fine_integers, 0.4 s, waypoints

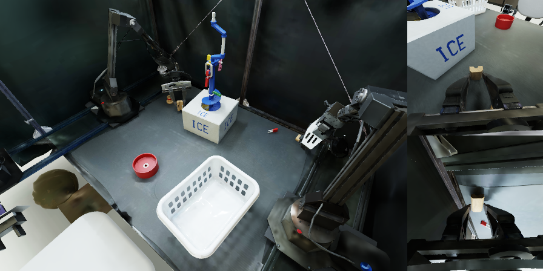R 367 -342 25, 35 22 -91, -94 14 -33, 29. L 204 233 36, -55 -67 -49, -77 63 1, 29. Camera -345 -354 654, 54 42 -73, 62 -79 0
36667,-34164,2535,-18256,20130,-978,2904,20445,23280,3617,9164,-19251,5238,2918

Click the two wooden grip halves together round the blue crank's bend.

33773,-29880,9369,-21300,14720,-2185,0,21219,18013,19468,11775,-19546,5639,33
